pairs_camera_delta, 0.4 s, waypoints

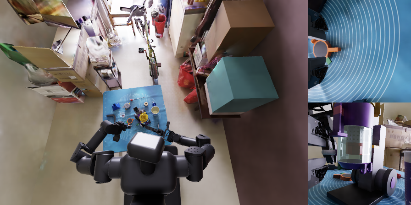R -73 236 1227, -93 -33 16, 6 29 96, 22. L -269 225 1275, 9 9 99, -95 -29 11, 32. Camera 1341, -1 -35 -94

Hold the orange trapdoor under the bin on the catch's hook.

R: position x=+0 y=+0 z=+0 rotation rx=+0.1 ry=+0.0 rz=+0.1 grip=+2 | L: position x=-1 y=+2 z=+8 rotation rx=-1.0 ry=-0.9 rz=-1.3 grip=+1
